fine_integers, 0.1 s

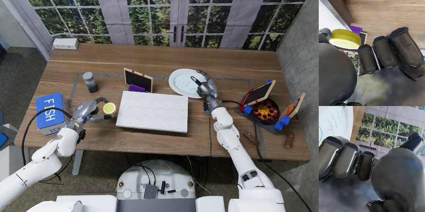R 664 -199 136, 49 86 9, -76 38 53, 95, tips -71 -105 234, -75 -221 233, -25 -143 134, -4 -144 128, 9 -151 122. L 469 223 135, 26 -49 -83, 89 46 1, 58, tips -89 125 225, -90 194 225, -40 140 131, -21 144 128, -4 149 121. Camera -2 -2 986, 50 -2 -86, -1 -100 1
66395,-19852,13572,-3913,15727,12853,9500,-7077,-10489,23383,-7496,-22081,23317,-2546,-14342,13435,-363,-14385,12771,949,-15099,12181,46932,22292,13541,13643,22266,-4009,5791,-8918,12511,22533,-9004,19439,22487,-4016,14007,13122,-2070,14440,12808,-440,14881,12102

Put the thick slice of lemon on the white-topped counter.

66395,-19852,13572,-3913,15727,12853,9500,-7079,-10488,23382,-7495,-22078,23318,-2546,-14342,13435,-363,-14385,12772,949,-15099,12181,47514,18684,13777,14933,21763,-4272,1475,-8918,12507,22533,-9003,19439,22487,-4016,14007,13123,-2069,14440,12810,-440,14882,12101
